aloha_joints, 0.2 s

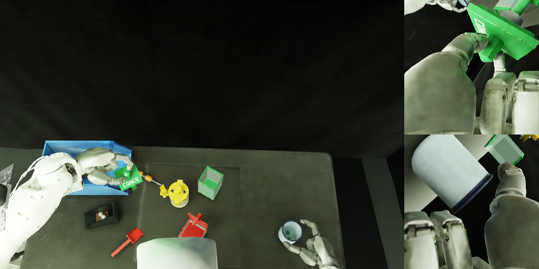R joints 45 -90 -9 100 -41 -45 28, 322 -384 67, 50 64 -58, -73 67 12, 93, tips -68 -41 197, -70 -151 196, -28 -80 96, -7 -84 89, 10 -90 78. L joints 78 -70 15 94 -71 21 20, 457 192 303, -17 -68 -71, 97 -25 0, 17, tips -41 81 192, -41 107 192, -26 77 97, -6 78 93, 13 85 83. Camera 68 -38 1311, 47 0 -88, 1 -100 1
[1.357, -1.219, 0.261, 1.645, -1.245, 0.364, 0.353, 0.18, -0.041, 0.081, 0.192, -0.041, 0.107, 0.192, -0.026, 0.077, 0.097, -0.006, 0.078, 0.093, 0.013, 0.085, 0.083, 0.784, -1.576, -0.154, 1.741, -0.719, -0.794, 0.493, 0.98, -0.068, -0.041, 0.197, -0.070, -0.151, 0.196, -0.028, -0.080, 0.096, -0.007, -0.084, 0.089, 0.010, -0.090, 0.078]

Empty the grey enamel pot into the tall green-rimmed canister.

[1.357, -1.219, 0.261, 1.645, -1.245, 0.364, 0.353, 0.01, -0.041, 0.080, 0.192, -0.041, 0.107, 0.192, -0.026, 0.077, 0.097, -0.006, 0.078, 0.093, 0.013, 0.085, 0.083, 0.785, -1.542, -0.153, 1.729, -0.728, -0.811, 0.471, 0.97, -0.068, -0.041, 0.197, -0.069, -0.151, 0.196, -0.028, -0.080, 0.096, -0.007, -0.084, 0.089, 0.010, -0.090, 0.078]
